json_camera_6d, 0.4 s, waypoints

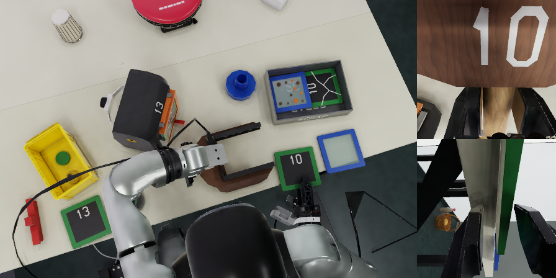R 249 112 953, -3 -97 26, 1 -26 -97, 28. L -46 77 930, -2 23 97, 28 94 -21, 22. Camera 955, 0 -24 -97
{"right": {"position": [0.249, 0.112, 0.953], "rotation": [-1.000, 0.025, -0.016, 0.009, -0.260, -0.965], "gripper": 0.028}, "left": {"position": [-0.046, 0.077, 0.930], "rotation": [0.960, -0.267, 0.086, 0.279, 0.936, -0.213], "gripper": 0.022}}

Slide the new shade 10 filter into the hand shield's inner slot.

{"right": {"position": [0.250, 0.109, 0.951], "rotation": [-0.999, 0.029, -0.018, 0.010, -0.243, -0.970], "gripper": 0.000}, "left": {"position": [-0.046, 0.077, 0.929], "rotation": [0.961, -0.265, 0.082, 0.277, 0.937, -0.213], "gripper": 0.000}}
